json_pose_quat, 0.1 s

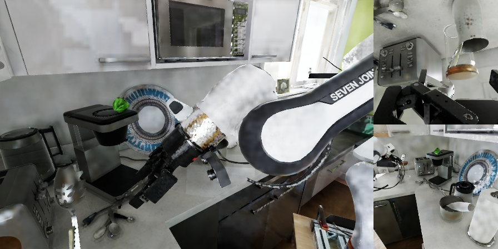R 545 293 276, 61 43 -67, -55 84 4, 87. Camera 305 525 540, 42 -84 -35, -90 -44 -2
{"arm": {"position": [0.545, 0.293, 0.276], "rotation": [0.385, -0.254, 0.877, 0.131], "gripper": 0.087}}

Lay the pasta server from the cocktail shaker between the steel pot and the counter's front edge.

{"arm": {"position": [0.565, 0.302, 0.271], "rotation": [0.434, -0.294, 0.842, 0.130]}}
